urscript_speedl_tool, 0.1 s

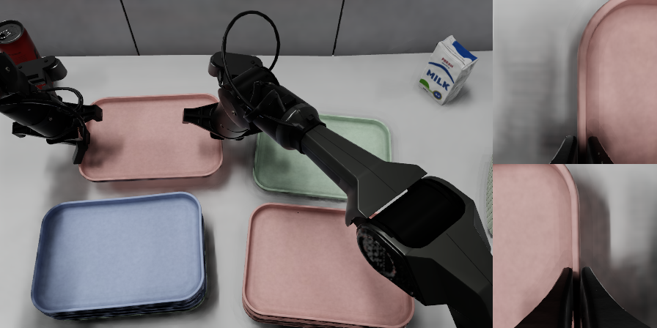R -50 662 450, -25 89 38, 97 25 4, 4. L -284 665 436, 23 95 20, 97 -24 5, 5. Camera 724, -1 87 50, 100 1 0

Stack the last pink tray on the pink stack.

speedl(in_tool([0.005, 0.104, -0.169, -0.02, 0.01, 0.08]), a=5) # right
rq_move(255) # right
speedl(in_tool([-0.031, 0.168, -0.100, -0.06, -0.01, 0.07]), a=5) # left
rq_move(255) # left
